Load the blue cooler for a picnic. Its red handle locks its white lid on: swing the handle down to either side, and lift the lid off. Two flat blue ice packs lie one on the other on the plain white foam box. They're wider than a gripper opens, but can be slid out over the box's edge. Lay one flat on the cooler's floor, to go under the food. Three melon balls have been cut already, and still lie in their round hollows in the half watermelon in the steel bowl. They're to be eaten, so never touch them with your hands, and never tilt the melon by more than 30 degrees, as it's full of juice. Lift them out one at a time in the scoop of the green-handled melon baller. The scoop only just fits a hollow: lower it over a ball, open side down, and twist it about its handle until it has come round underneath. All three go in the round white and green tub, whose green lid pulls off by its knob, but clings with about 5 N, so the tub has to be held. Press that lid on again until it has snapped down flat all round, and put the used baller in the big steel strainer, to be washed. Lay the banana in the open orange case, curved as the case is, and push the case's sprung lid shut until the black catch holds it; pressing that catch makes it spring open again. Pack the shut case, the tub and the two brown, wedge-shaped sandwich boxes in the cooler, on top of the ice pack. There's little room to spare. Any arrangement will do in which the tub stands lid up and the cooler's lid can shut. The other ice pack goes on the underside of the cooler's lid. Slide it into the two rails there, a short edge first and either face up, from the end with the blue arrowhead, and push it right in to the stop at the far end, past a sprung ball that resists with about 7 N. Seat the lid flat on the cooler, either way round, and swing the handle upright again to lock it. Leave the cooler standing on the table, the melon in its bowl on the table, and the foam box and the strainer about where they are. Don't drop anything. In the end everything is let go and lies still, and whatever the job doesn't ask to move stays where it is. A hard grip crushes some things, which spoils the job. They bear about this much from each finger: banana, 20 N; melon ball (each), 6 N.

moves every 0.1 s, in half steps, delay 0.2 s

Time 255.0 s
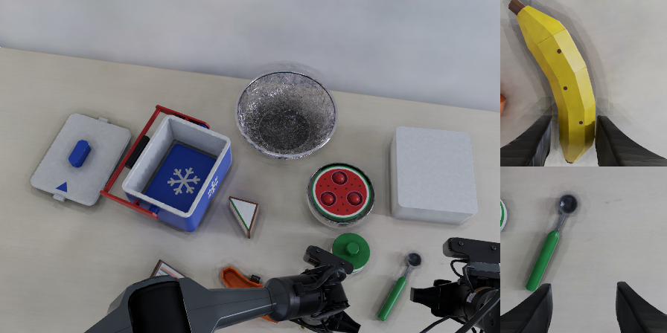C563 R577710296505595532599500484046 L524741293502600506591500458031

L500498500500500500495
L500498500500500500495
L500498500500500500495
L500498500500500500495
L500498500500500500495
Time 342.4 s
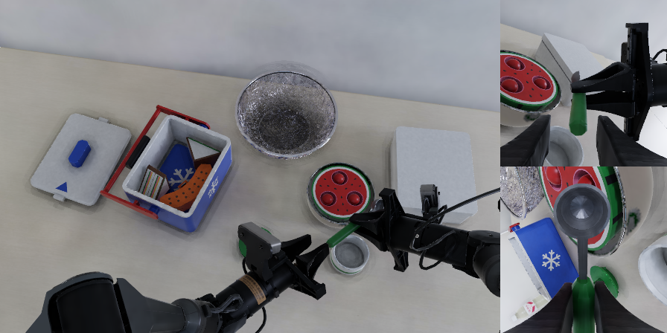C563 R542715332428554543526579444016 L527706318576519562562448441034

R485480506508500513490
R488482504507498509490
R490486500505496507490
R491488497503496506490
R491488497503496506490
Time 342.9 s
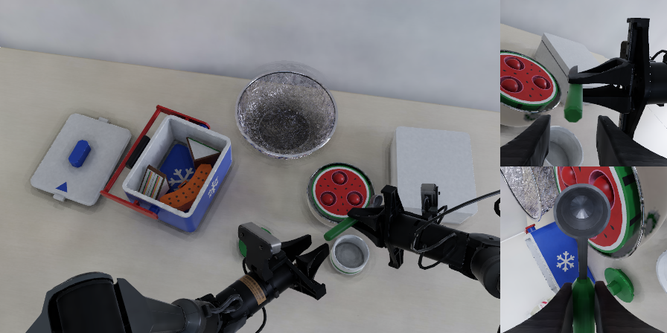C563 R541714334426549547519582446016 L527706318576519562562448441034

R494488499503496504490
R494490499
R498492500
R500494502
R500494502
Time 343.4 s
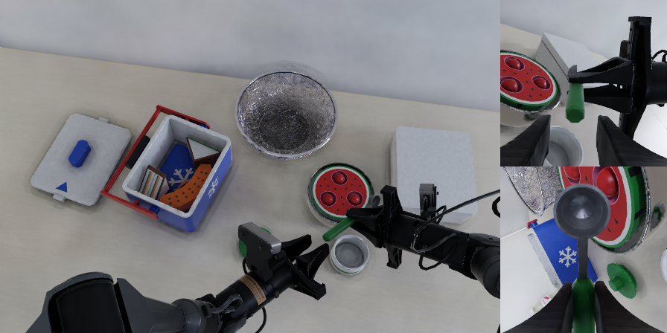C563 R540713333425547546519582446016 L527706318576519562562448441034

R500496502
R500496502
hold
hold
hold
hold
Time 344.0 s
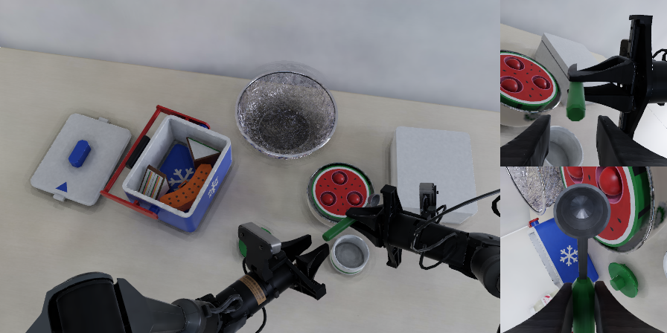C563 R540712333424547546519583447016 L527706318576519562562448441034

L512502512
L524506523
L519506521
L519510521
L517512522
L519512521
L510510515
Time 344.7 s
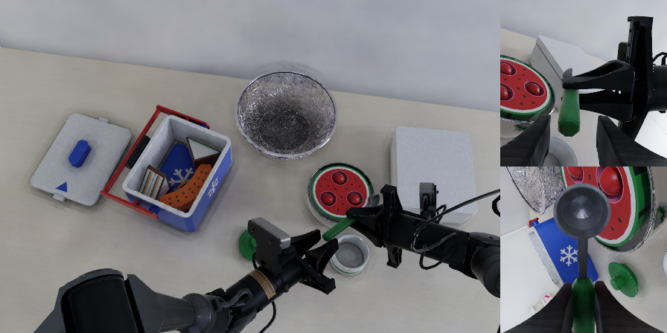C563 R540712333424547546519583447016 L532706321576517562561448440034

L508510513
L508510513
L510510515
L510510515
L510510515
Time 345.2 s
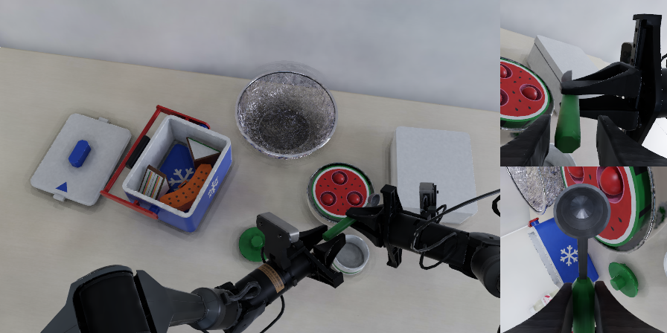C563 R540712333424547546519583447016 L535707323576518562561447440034

L506508513
L502506510
L499506506
L497506507498500502491
L497506505498500502491
